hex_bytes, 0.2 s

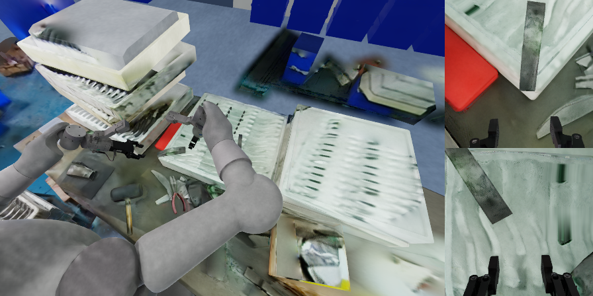R -134 716 483, -32 92 23, 35 -11 93, 41. L -377 732 443, 64 73 24, 37 -2 -93, 52. Camera 888, 1 85 53, 100 -1 0

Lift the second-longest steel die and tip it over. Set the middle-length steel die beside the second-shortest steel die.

70188A76E73F8BB9B05689B885491B7618278C241A
